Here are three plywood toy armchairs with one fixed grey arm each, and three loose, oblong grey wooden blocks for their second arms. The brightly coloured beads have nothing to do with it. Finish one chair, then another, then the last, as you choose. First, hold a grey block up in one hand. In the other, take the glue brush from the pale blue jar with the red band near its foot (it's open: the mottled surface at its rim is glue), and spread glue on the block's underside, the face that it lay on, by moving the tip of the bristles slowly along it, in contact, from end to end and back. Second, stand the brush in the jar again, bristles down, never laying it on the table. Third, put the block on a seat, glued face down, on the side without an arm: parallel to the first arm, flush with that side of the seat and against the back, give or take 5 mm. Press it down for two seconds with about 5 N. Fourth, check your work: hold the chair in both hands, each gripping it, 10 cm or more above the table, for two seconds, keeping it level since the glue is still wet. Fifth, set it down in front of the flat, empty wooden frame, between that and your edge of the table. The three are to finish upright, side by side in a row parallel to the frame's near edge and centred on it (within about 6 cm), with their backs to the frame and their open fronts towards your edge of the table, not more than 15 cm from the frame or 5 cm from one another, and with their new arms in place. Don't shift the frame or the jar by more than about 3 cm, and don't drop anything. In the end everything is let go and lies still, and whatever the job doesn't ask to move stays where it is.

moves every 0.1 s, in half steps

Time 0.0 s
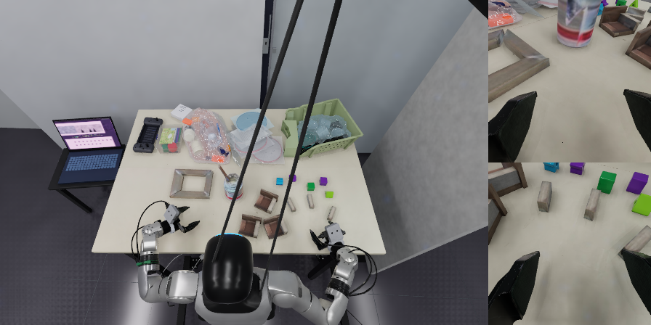C557 R574746339470544585593493536080e561720262 L447743351576536554562487423080e422725281

R503500502500506500460 L508492506500494500460
R507500505502510501460 L515486510501490498460
R514500512501522503475 L533468523502480494472
R522500517501532503494 L545454533501470491491
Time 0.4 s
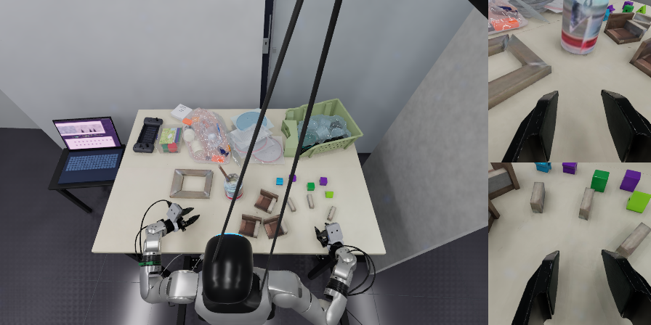C557 R575747339475544586595493531041e561721262 L450741353573536559566487426040e423726281

R517498514501524503500 L535462524500478493500
R517498514502526504500 L536462525501478496500
R521498515502530504500 L540458530501472496500
R517496514502528504500 L542460527500474493500
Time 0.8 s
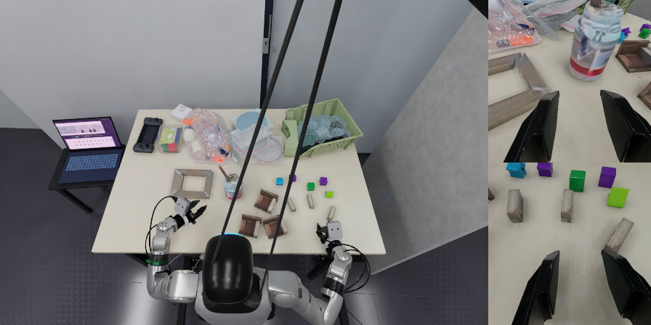C557 R579747342489543590599495514041e559723262 L457734359563532571577485438038e426729284

R519496515501528503500 L542462524499474494500
R522498517502532504500 L543460529499470494500
R519498515502528504500 L542464524498476496500
R520500514501530503500 L540470523497474498500
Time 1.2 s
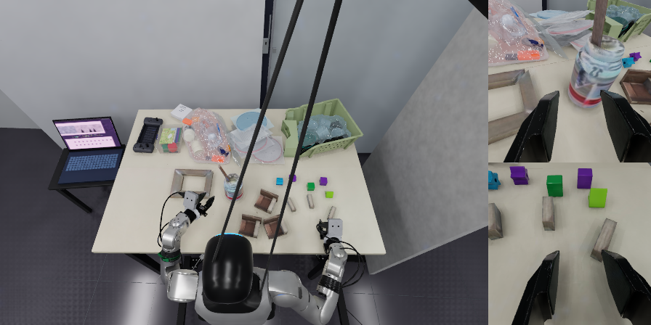C557 R582747345506542590600497494041e557726265 L465725365549529582587481454038e436733293

R520500514501532503500 L542468527497472498500
R517500514501528503500 L543470522498476496500
R517500511501524503500 L536478518497480501500
R515500510502522501500 L530482516497482501500
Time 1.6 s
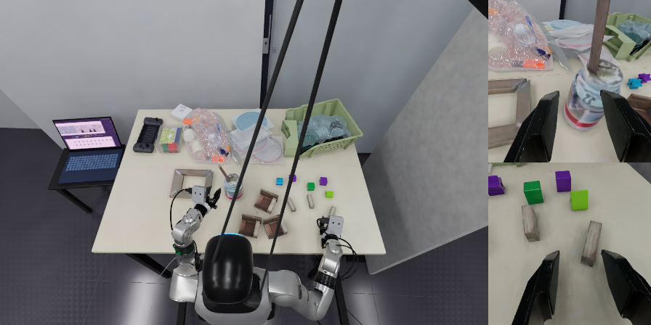C557 R586747347521542588597499477041e555729268 L472719370537528589592477469038e449733302

R512500511502520501500 L530480516499484502500
R509500508500518500500 L525484512499486502500
R507500507500514500500 L522488510501490503500e517490514
R507500507500514500500 L522490507501494503500e507492512
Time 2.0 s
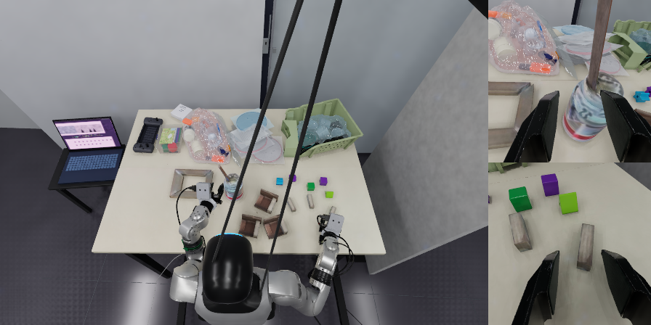C557 R587747349530542586594500467041e553730271 L473717373526528592595477480038e456731306

R508500510500516500500 L530486506500500500500
R509500511499518502500 L533484505501500498500
R510500510499518502500 L528488505
R510500507500516500500 L522494500
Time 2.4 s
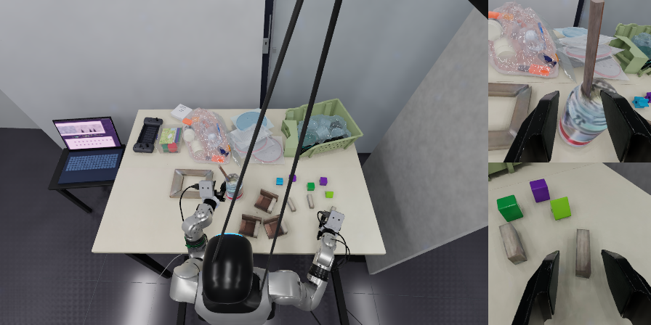C557 R589747351538542583590502457041e551732274 L476715374524528593595476482038e458730307

R510502507500516500500 L517492500
R505502506500510500500 L516494499
L516496499e493498503
L516496499e492500502
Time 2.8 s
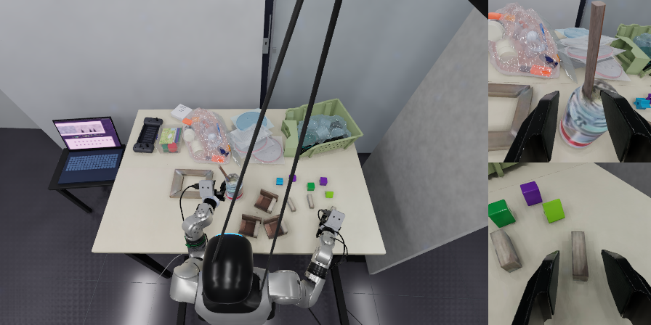C557 R590747351542542580588503452041e550733276 L475715374523528593596477484038e458730308

R496498502 L521494497
R496498502 L521496497
R496498502 L517496497
R498496503 L517496497
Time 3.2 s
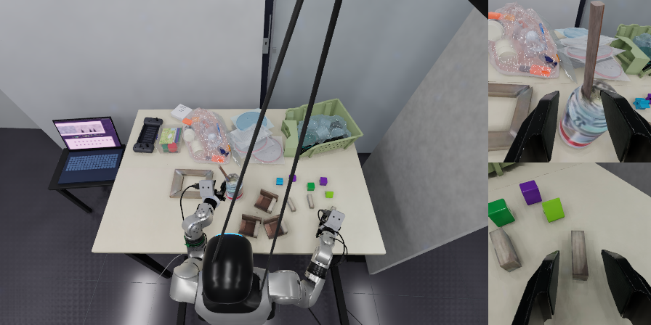C557 R590747351543542580588503452041e550733276 L475715374523528593596476483038e457730308

R498496503 L517496497
R498498503 L517496497
R498496503 L517496497
R498496503 L516496499
R498498503 L516496499
R498498503 L516496499
R498496503 L517496497
R498496503 L517496497
R498496503 L511496498
R495496504 L511496498
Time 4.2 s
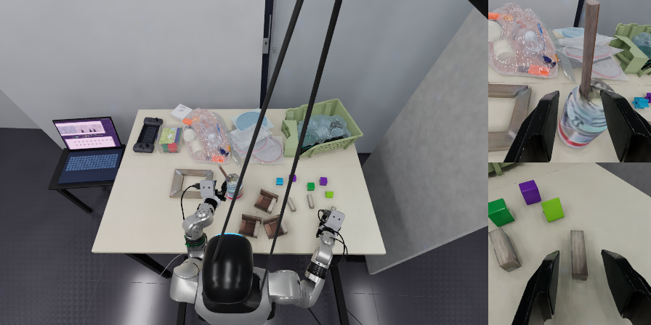C557 R590747351543542580588502452041e550733276 L476715374524528593596477483038e457730308

R495496504 L511496498
R496498502 L511496498
R498498503 L511496498
R498500503 L511496498
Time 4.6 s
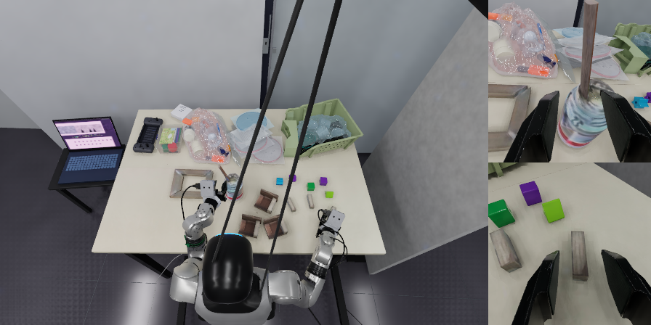C557 R590747351543542580588502452041e550733276 L477715374524528593596477482038e457730308

L508496498
L506498499
R496498502 L503498499
R496498502 L503498499
R496498502
R496498502
hold
R496500502
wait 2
R498508506 L504500508
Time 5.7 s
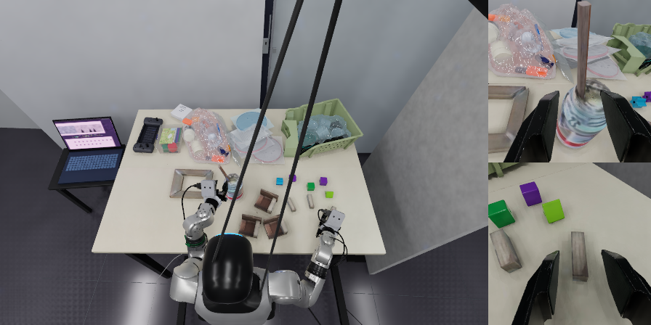C557 R590747351543542580588502452041e550733276 L477714374525528593595477481038e457730308

R500516510 L507502515
R506532516 L509510533
R511544520 L506516548
R509540518 L508518556
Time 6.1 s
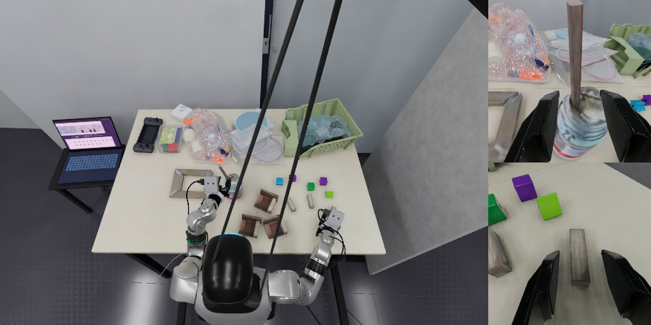C557 R592752354544542580587502451041e550733279 L481715379527528592595476479038e456729310

R507532515 L509518557
R502518508 L506514545
R499508504 L501510534502494501500
R496502502498498499460 L495506518502494501462
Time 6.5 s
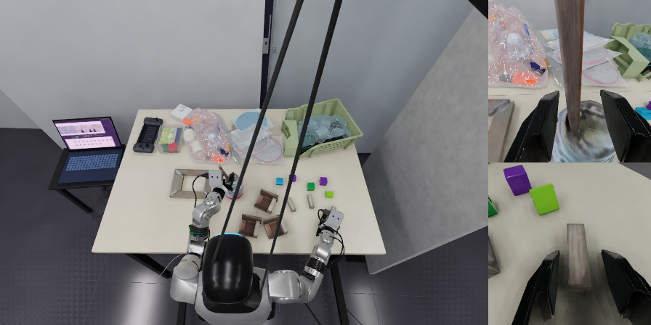C557 R593755354544542579587502451033e550733280 L483718386527528592595476480030e456727312

R495500504498498499460 L490502510502496501462
R495498504500498500475 L492498504502498501478
R496498502500498500484 L493498503502498501493
R496498502500498500484 L493498503502498501493
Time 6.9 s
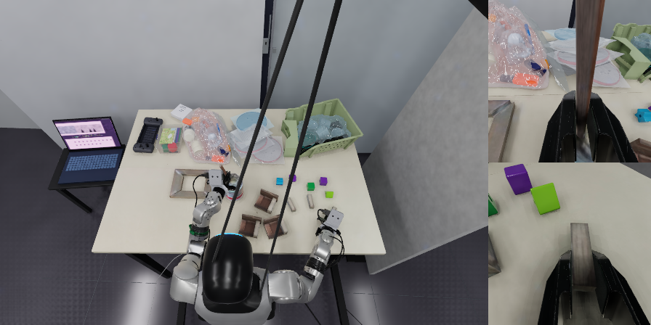C557 R593756355544542579587501451017e550733280 L483718387527528592595476480007e456727312

R498498503501498498484 L493498503502498501493
R498486503 L491484503
R497474505502500501490 L489472502
R492456512503502509490 L483444500
R492442516509504516490 L481424496
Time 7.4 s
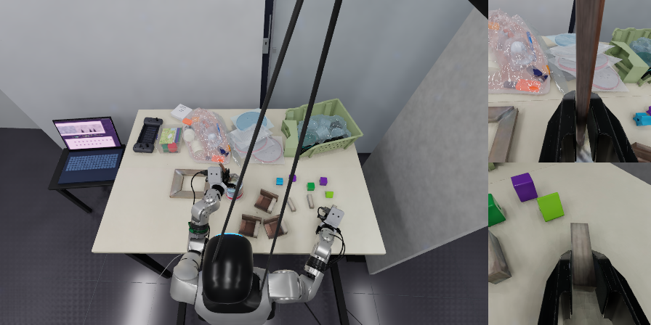C557 R592751356543542580587504451017e550732281 L482711387526527593595478480007e457723315

R485446521511506522490 L482416495
R485460521512506525490 L483424496
R485472521510506524490 L485440497
R484480520511506527490 L487440498
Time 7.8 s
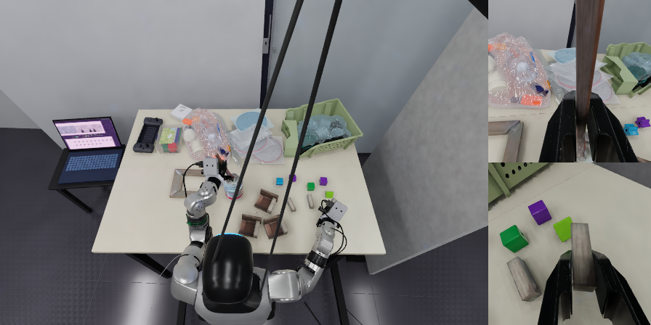C557 R590744359541542581584517448017e550732286 L481697386526525593595478479007e460715321

R481478524512506528490 L488436499e502440526
R481478524512506528490 L492436502e496438524
R475476529513506531490 L494438501502506497493
R470474533514506536490 L496432502507510493493
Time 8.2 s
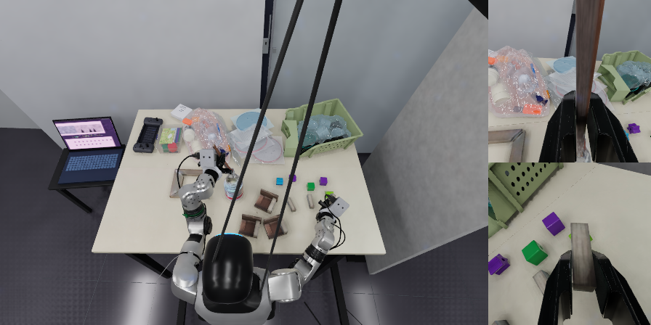C557 R587740364538543582575537445017e547731294 L480683386528524593595477478007e459704325

R464472536513504541490 L492438502517514490493
R461472536515502542490 L496448502522518486493
R455472537512500542490 L495458504529520486493
R452470538512500542490 L499458502532524485493e437518489
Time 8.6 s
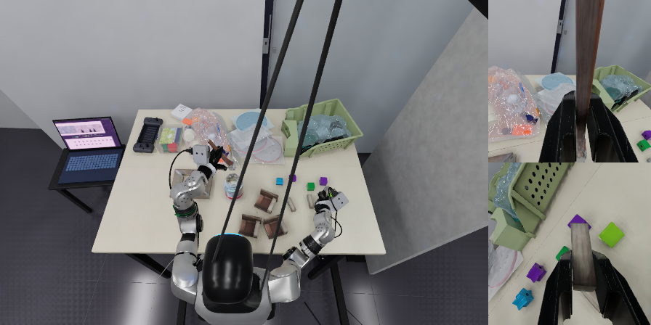C557 R581735370531544584560559446017e543728303 L479675387540509591590474464007e452702325

R450468538512496542490 L494458501536524483493e441522484
R447468539512494542490 L496458499537526482493
R441464540512492542490 L498458499537526482493
R437462539512490542490 L486456503538522483493
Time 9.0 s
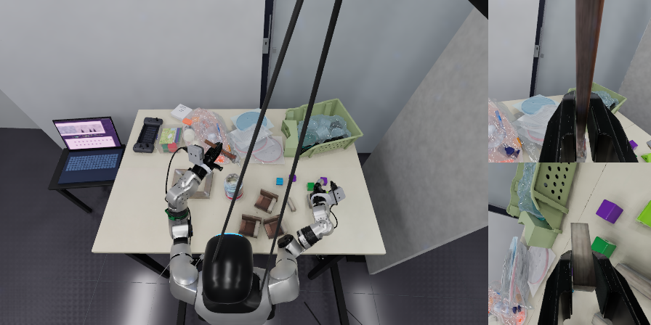C557 R574729376519545587542577451017e538723312 L480669386555486582578475443007e444706323

R435460538511488541490 L485458504537522482493
R432456539512486540490 L482460505537522482493
R428452538512484540490 L481460504537520482493
R425448536513484538490 L477464506537520482493
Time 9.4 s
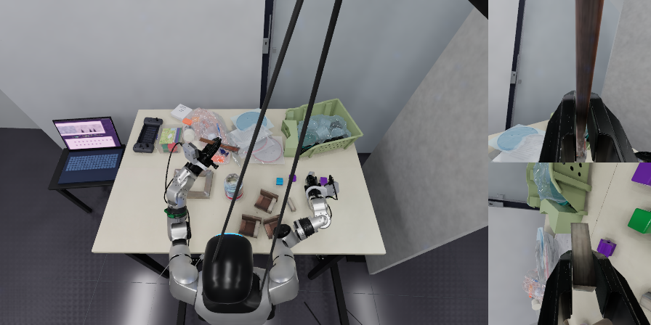C557 R564723382504543590522588457017e534716318 L479663386564463567565480427007e443708322

R422442536513482538490 L478466504536518483493
R421440534513480538490e481468521 L481468504535518485493
R444454525510484524490e492482509 L484474501524510490493
R441450523513482523490 L483482503516506491493
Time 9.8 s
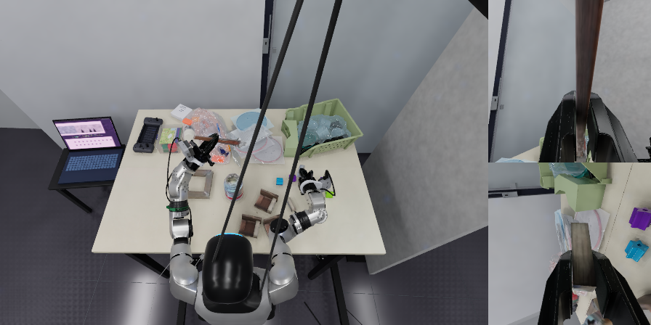C557 R555718386491539592505592461017e531711321 L478659387567449553555488418007e444706323

R431436526515478525490 L486484500512504493493
R441444523514482519490 L487484501511502495493
R442446518511482520490 L490488500507500497493
R432438519513478523490 L490490500
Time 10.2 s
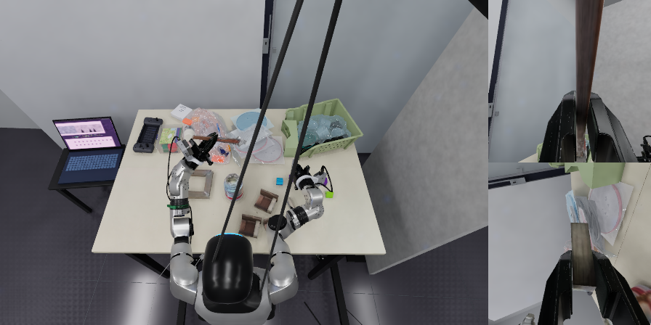C557 R547710389477532592492594466017e528707323 L477659387568445548553490415007e445705323

R438440516514480519490 L491490499
R439442512513480521490 L491490499
R432434511513476523490 L492490497
R440438510514478519490 L491490499
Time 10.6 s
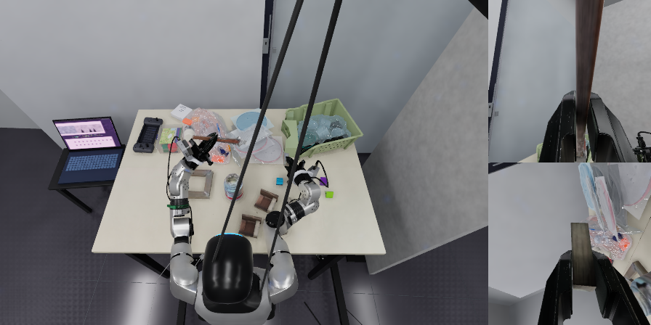C557 R538702391465523591480593469017e525702325 L477659387568445548552490415007e445705324

R438438506513478516490 L491490499
R432430504515476520490 L491490499
R437432503515478517490 L491490499
R438432502515478517490 L493490500
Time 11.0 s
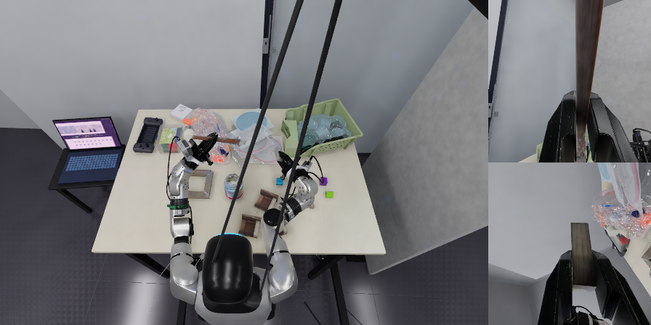C557 R530695391453513588471591471017e523698326 L477658387568444548552490415007e445705324

R435430499515476517490 L493490500
R436432498516476516490 L491490499
R445440496514478512490 L491490499
R449444497512482511490 L491490499
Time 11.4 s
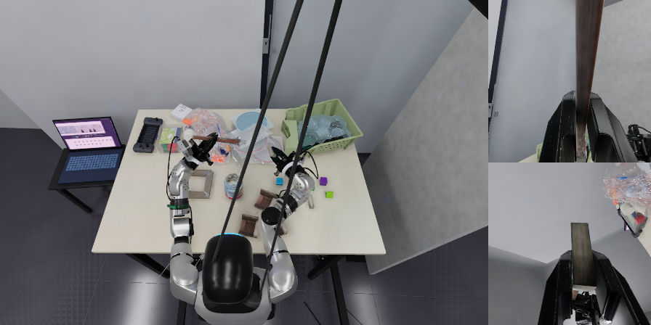C557 R522687391444503583463588472017e521695326 L477658387568444548552490415007e445705324

R452448496513484509490 L491490499
R459454496513486506490 L491490499
R465456495512486503490 L493492500
R469458496511488502490 L496494499
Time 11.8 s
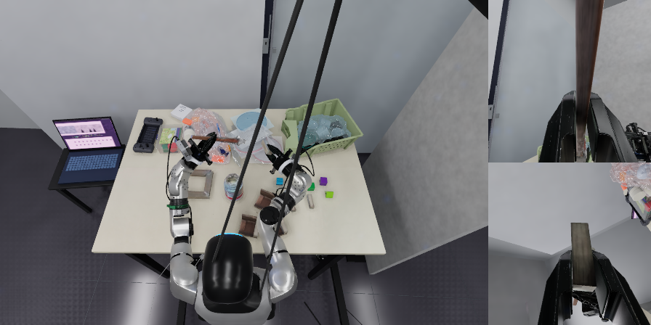C557 R518684391440498580459587471017e520694326 L476658387567444548553491416007e445705324

R471460497511490502490
R473462496511490502490
R471460497512490501490
R469460496512490501490
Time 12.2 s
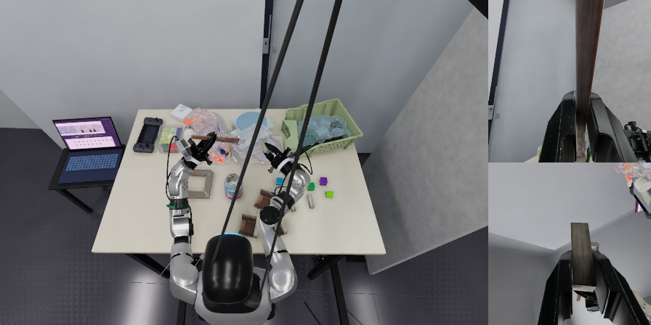C557 R516682391438495578457585471017e519693326 L476657387567444548553491416007e445705324

R475464495510492500490
R479470495509494497490
R480472494509494497490
R480472494509494497490
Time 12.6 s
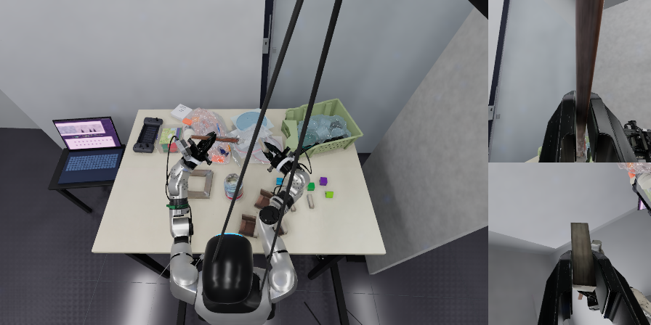C557 R516681391437494578456585471017e519693326 L476657387567444548553491416007e445705324

R480472494509494497490
R482474495509494494490
R482474495509494494490
R482474495509494494490
R482474495509496494490
R483474496509496494490
R482474495509494494490
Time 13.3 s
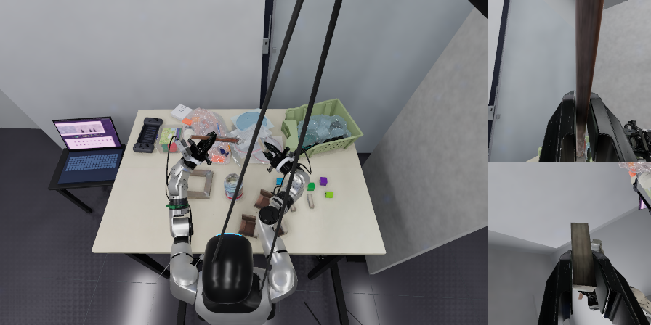C557 R515681391437493578456585471017e519693326 L476657387567444548553491416007e445705324

R482474495509494494490
R483474496509494494490
R483474496509496494490
R483474496509496494490
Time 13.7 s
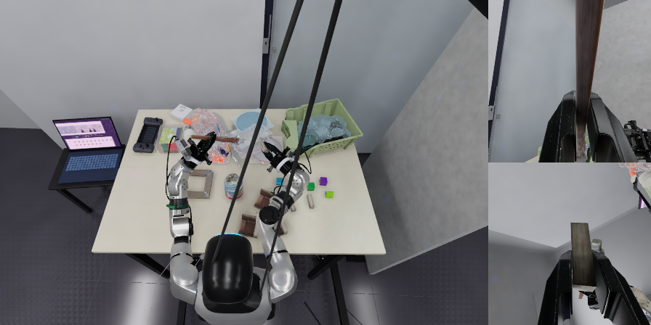C557 R515681391437493577456585471017e519693326 L476657387567444548553491416007e445705324

R483474496509496494490
R482474495509494494490
R482474495509494494490
R482474495509494494490 L511496502498502499493
R483474493509496494490 L519492504497504498493
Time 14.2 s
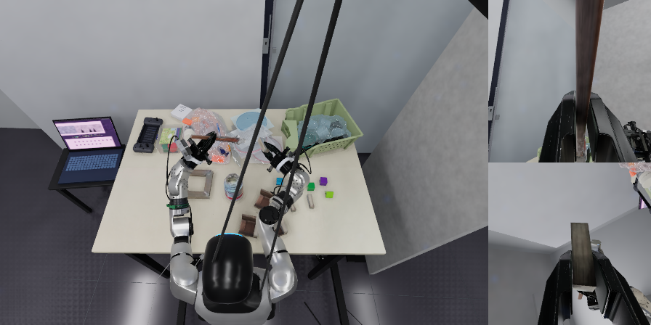C557 R515680391437493577456585471017e519693326 L477656387567443548553491415007e446704324

R484474492509496494490 L537490506495510497493
R488480492508496496490 L552492509492514497493
R490482493505496496490 L554500513492512497493
R489482495505496496490 L548510511494508498493
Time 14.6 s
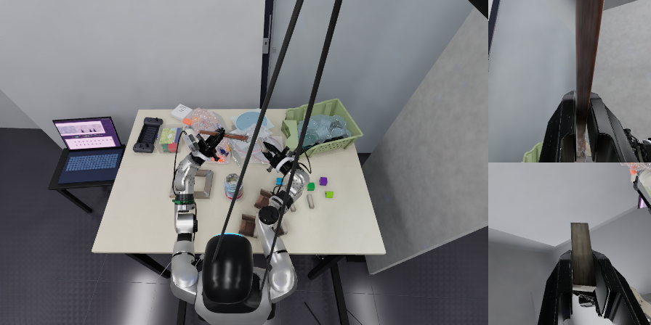C557 R515680391436493577457586472017e518692326 L483654388568443545547487413007e449701326

R489482498505498496490 L536514508
R488484499507498497490 L529514503
R486486503507496497490 L524510497
R482488505505494496490 L521510495
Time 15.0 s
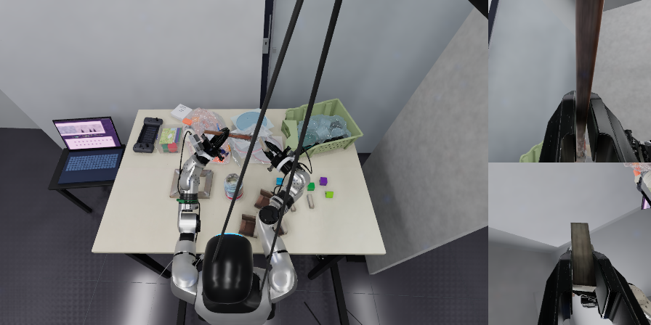C557 R516679391437492578455585473017e519692326 L487654389567442546547486413008e452701326

R477490506505494493490 L518510491
R478490507505494493490 L519510486498506503493
R478490507503496495490 L523510484498508503493
R478490507503496495490 L523510484498506503493
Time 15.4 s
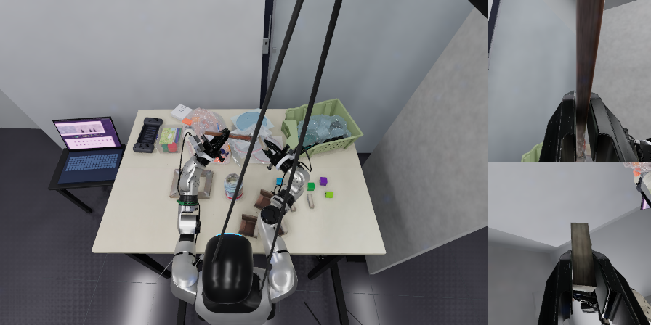C557 R515679393437492577456586473017e520693326 L487654388567442546548487413007e452702325

R477490509503496495490 L520510485496506502493
R477492509503494495490 L520508485497508501493
R478490507503494495490 L521508483497508501493
R477490506503494495490 L521508483497508501493
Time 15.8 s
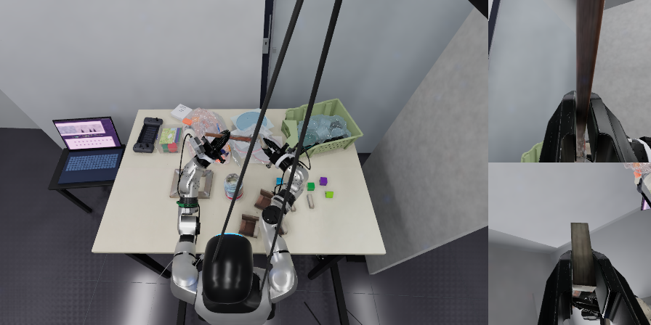C557 R515679394437492578456585473017e522693326 L488654386567443547549487414007e451704325

R477492506503494495490 L521508483497508501493
R478492507505494496490 L521508483497508501493
R477492509505494496490 L521508483497508501493
R476492507503494495490 L520506482497508501493
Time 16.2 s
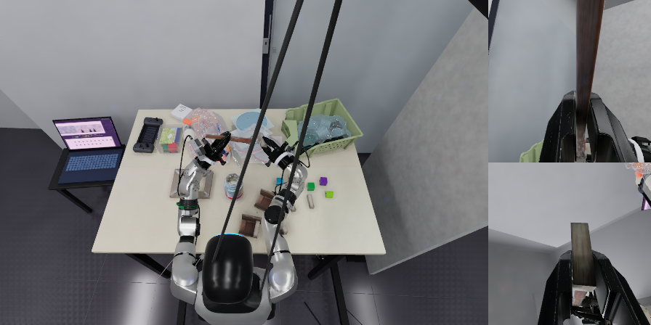C557 R514679396437492577456585473017e524693326 L488654384567443547549487414007e451706324

R477492506503496495490 L518506484497508501493
R477492506503496495490 L518508484497508501493
R478492504503494495490 L516508487497508501493
R479492503503494495490 L517508490497508501493
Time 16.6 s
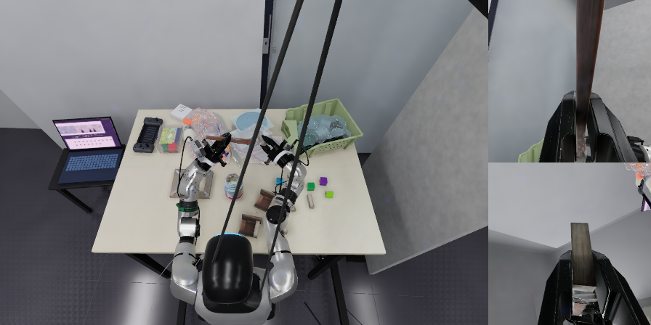C557 R513679398437492577456586473017e525693326 L489653382567442547549487414007e451707324

R482492495503494495490 L517512497496508502493
R482492490502496497490 L516514501496508502493
R483492486504496498490 L514514505497508501493
R484484484506494499490 L513510506497506501493
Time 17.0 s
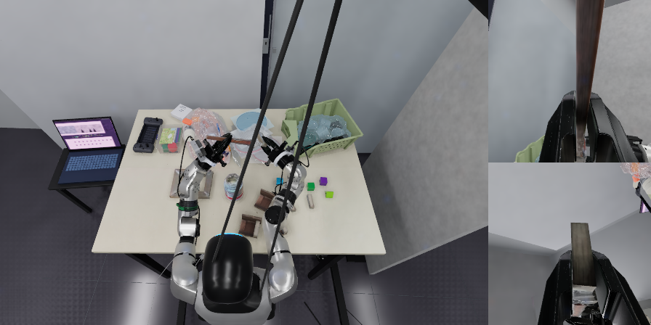C557 R514681398438494578456585472017e524694326 L489654383568443545547487413007e451706324

R482480483507492497490 L509508508
R482478483507492497490 L509510511
R482478483507494497490 L508512513
R482478483509494497490 L505514513
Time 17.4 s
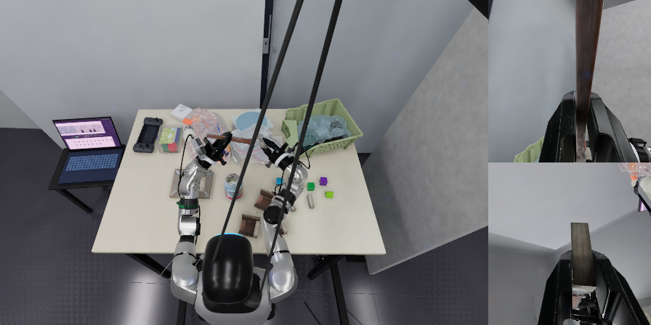C557 R514681396437494578456585471017e523693326 L489654384569442544546487412007e451705325

R482478483509494497490 L505516513
R482476483509494497490 L505516513
R482474483508494498490 L504514515
R482474483508494498490 L504514515
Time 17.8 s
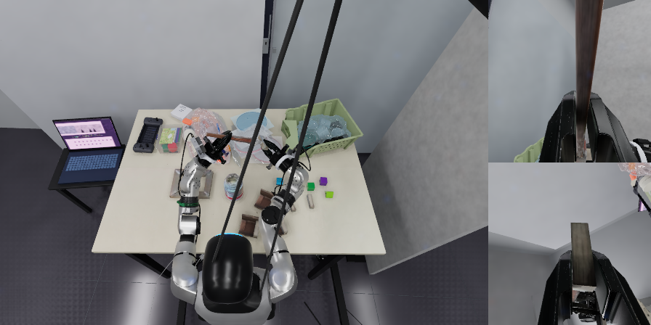C557 R515681394438494578456585472017e521693326 L489654385569442543545488412007e452703325

R484476484508494498490 L503516517
R482476483508494496490 L503516517
R482474483508494496490 L503516517
R482474483509494497490 L501516516
